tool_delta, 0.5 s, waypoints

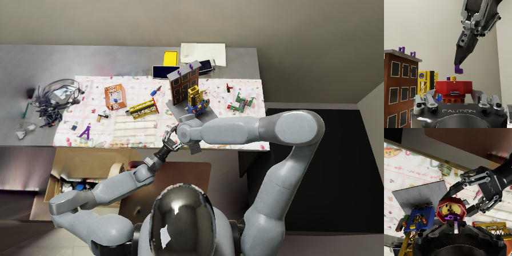R -47 1010 481, -15 87 48, -95 0 -31, 7. L -44 1066 499, 63 -23 74, 76 1 -65, 65. Camera 1221, 0 90 43, 100 0 0

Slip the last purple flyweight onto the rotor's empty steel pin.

R504499510499498500493 L500500500500500500459
